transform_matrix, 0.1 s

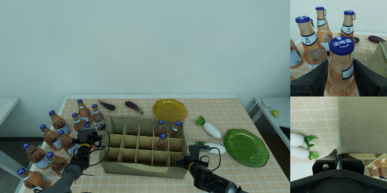R 270 -159 148, 63 -4 -77, 6 100 0, 4. L 418 350 167, 92 14 -36, 15 -99 0, 43. Camera -51 59 905, 70 -1 -71, -1 -100 1
right matrix: -0.771 0.061 0.634 0.270 0.047 0.998 -0.039 -0.159 -0.635 0.000 -0.772 0.148; gripper: 0.004
left matrix: 0.359 0.147 0.922 0.418 0.050 -0.989 0.138 0.350 0.932 -0.004 -0.362 0.167; gripper: 0.043

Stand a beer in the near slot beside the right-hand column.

right matrix: -0.771 0.062 0.634 0.271 0.049 0.998 -0.038 -0.159 -0.635 0.002 -0.772 0.148; gripper: 0.000
left matrix: 0.287 0.145 0.947 0.420 0.042 -0.989 0.139 0.351 0.957 0.000 -0.290 0.213; gripper: 0.000
